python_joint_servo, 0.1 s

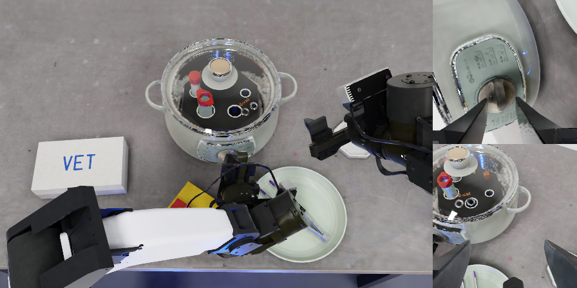R joints 20 68 63 -32 -8 -6, 335 -158 233, 67 38 -64, 49 -87 -1, 71. L joints -66 114 70 -20 -65 39, 308 -1 90, 88 21 -42, -44 10 -89, 27. Camera -1 5 754, 47 2 -88, 4 -100 0
right.servo_j([0.353, 1.186, 1.094, -0.562, -0.135, -0.107])
right.gripper.move(0.071)
left.servo_j([-1.154, 1.981, 1.213, -0.354, -1.132, 0.672])
left.gripper.move(0.027)

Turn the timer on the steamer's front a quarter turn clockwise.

right.servo_j([0.350, 1.184, 1.100, -0.544, -0.141, -0.115])
right.gripper.move(0.072)
left.servo_j([-1.222, 1.955, 1.270, -0.564, -1.149, 0.515])
left.gripper.move(0.028)
